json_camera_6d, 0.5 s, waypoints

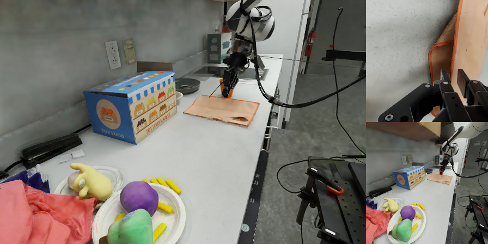R 183 -123 881, -33 94 8, -50 -10 -86, 19. Camera 359, -5 -89 -45
{"arm": {"position": [0.183, -0.123, 0.881], "rotation": [0.797, 0.327, -0.508, -0.504, -0.104, -0.857], "gripper": 0.019}}

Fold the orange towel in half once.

{"arm": {"position": [0.190, -0.167, 0.849], "rotation": [0.806, 0.322, -0.496, -0.531, 0.025, -0.847], "gripper": 0.085}}
